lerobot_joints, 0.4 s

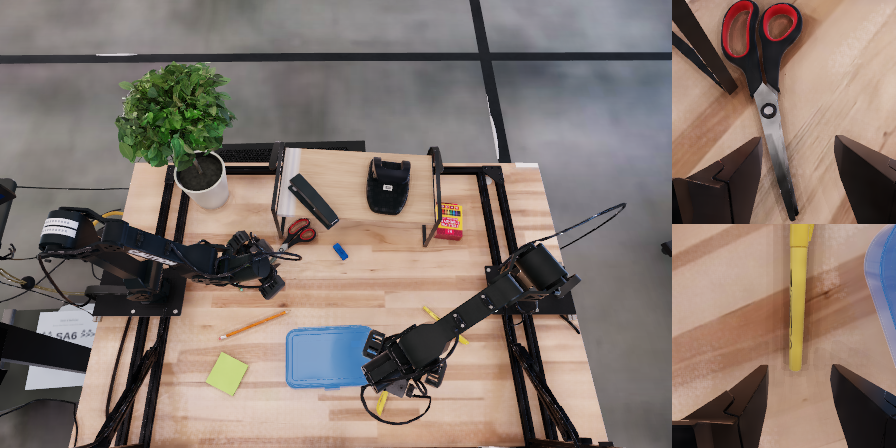R joints 31 114 78 -54 0 -36, -177 -145 47, 1 0 -100, 40 92 0, 32. L joints 1 82 28 -5 -27 -29, 76 168 48, 45 -46 -76, -78 -62 -8, 37. Camera -291 14 1051, 42 -1 -91, -1 -100 1
{"right_j1.pos": 30.6, "right_j2.pos": 114.3, "right_j3.pos": 78.1, "right_j4.pos": -54.0, "right_j5.pos": 0.2, "right_j6.pos": -36.4, "right_grip.pos": 40, "left_j1.pos": 0.7, "left_j2.pos": 81.7, "left_j3.pos": 28.3, "left_j4.pos": -5.0, "left_j5.pos": -26.9, "left_j6.pos": -29.2, "left_grip.pos": 47}

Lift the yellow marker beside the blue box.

{"right_j1.pos": 30.6, "right_j2.pos": 114.3, "right_j3.pos": 78.1, "right_j4.pos": -54.0, "right_j5.pos": 0.2, "right_j6.pos": -36.4, "right_grip.pos": 40, "left_j1.pos": 2.7, "left_j2.pos": 81.5, "left_j3.pos": 27.9, "left_j4.pos": -4.4, "left_j5.pos": -26.2, "left_j6.pos": -30.1, "left_grip.pos": 46}
